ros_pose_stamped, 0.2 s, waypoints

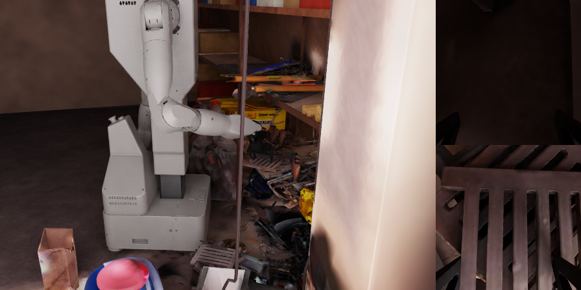R 461 -93 486, 28 42 -86, 88 -48 5, 84. L -144 359 161, 48 0 -88, 0 -100 0, 89. Base. Head -18 71. Camera 329 -1913 1222, -4 94 -34, 100 5 0
right_pose: {position: {x: 0.4613, y: -0.0930, z: 0.4855}, orientation: {x: -0.827, y: -0.497, z: -0.239, w: 0.113}}
right_gripper: {position: 0.0836}
left_pose: {position: {x: -0.1438, y: 0.3593, z: 0.1612}, orientation: {x: -0.969, y: -0.002, z: -0.246, w: 0.001}}
left_gripper: {position: 0.0893}
base: {forward: 0.0000, left: 0.0000, turn_left: 0.000}
head: {pan: -0.311, tilt: 1.243}

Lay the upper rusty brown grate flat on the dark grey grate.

right_pose: {position: {x: 0.4615, y: -0.0930, z: 0.4816}, orientation: {x: -0.831, y: -0.491, z: -0.229, w: 0.129}}
right_gripper: {position: 0.0828}
left_pose: {position: {x: -0.1413, y: 0.3569, z: 0.1610}, orientation: {x: -0.969, y: 0.000, z: -0.249, w: 0.000}}
head: {pan: -0.311, tilt: 1.240}
